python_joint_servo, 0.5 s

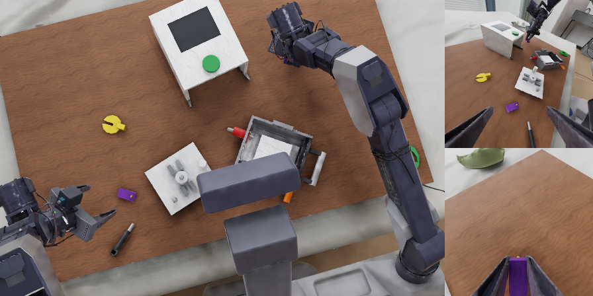R joints 15 129 -107 25 -18 44, 505 -243 66, 31 -11 -94, -57 -82 -9, 21. L joints 12 82 -39 13 -46 58, 268 266 192, 21 -62 -75, -79 -56 24, 77. Camera 136 39 1342, 15 -4 -99, -28 -96 0
right.servo_j([0.259, 2.253, -1.864, 0.443, -0.314, 0.767])
right.gripper.move(0.021)
left.servo_j([0.217, 1.436, -0.681, 0.232, -0.805, 1.005])
left.gripper.move(0.077)

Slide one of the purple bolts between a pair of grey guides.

right.servo_j([0.236, 2.054, -1.572, 0.240, 0.034, 0.803])
right.gripper.move(0.000)
left.servo_j([0.100, 1.550, -0.805, 0.274, -0.917, 0.642])
left.gripper.move(0.040)
